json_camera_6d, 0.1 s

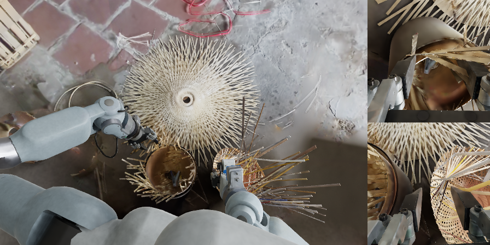R 129 173 959, -8 -18 98, 100 -6 7, 37. L -124 90 1013, 33 40 85, 88 -46 -12, 49. Camera 1187, 0 -34 -94
{"right": {"position": [0.129, 0.173, 0.959], "rotation": [-0.049, -0.982, -0.184, 0.995, -0.063, 0.073], "gripper": 0.037}, "left": {"position": [-0.124, 0.090, 1.013], "rotation": [-0.343, -0.791, 0.506, 0.880, -0.460, -0.123], "gripper": 0.049}}

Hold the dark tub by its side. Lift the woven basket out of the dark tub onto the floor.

{"right": {"position": [0.102, 0.168, 0.963], "rotation": [-0.187, -0.969, -0.163, 0.975, -0.203, 0.087], "gripper": 0.036}, "left": {"position": [-0.131, 0.087, 1.040], "rotation": [-0.443, -0.727, 0.526, 0.825, -0.559, -0.079], "gripper": 0.050}}
